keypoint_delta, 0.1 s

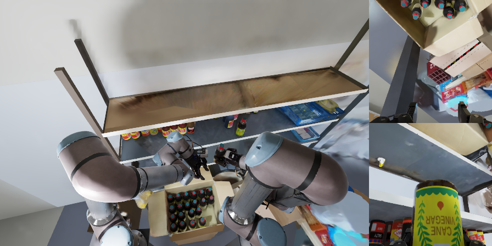R 196 888 550, -63 50 60, -69 0 -72, 60. L 99 888 416, 56 77 -32, 49 0 87, 56. Camera 992, -2 73 68, 100 2 0

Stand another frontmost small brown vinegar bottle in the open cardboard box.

R497499466449496455512497505 L520399542501500513505500502
